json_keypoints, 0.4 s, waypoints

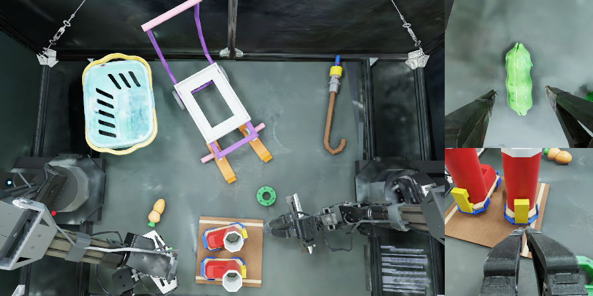R -103 -103 69, -24 91 -34, 97 25 0, 0. L -190 198 36, -15 30 -94, 89 45 0, 54. Camera 3 7 866, 15 2 -99, 1 -100 -1
{"right": {"points": [-74.6, -212.3, 110.4, -112.6, -105.7, 69.3, -93.2, -100.6, 69.4]}, "left": {"points": [-172.1, 162.0, 148.8, -157.4, 214.5, 35.7, -223.6, 181.0, 35.8]}}

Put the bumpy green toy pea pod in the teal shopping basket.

{"right": {"points": [-74.4, -212.3, 110.5, -112.6, -105.6, 69.5, -93.2, -100.6, 69.6]}, "left": {"points": [-178.2, 169.3, 128.3, -163.2, 221.7, 15.2, -229.1, 188.7, 15.2]}}
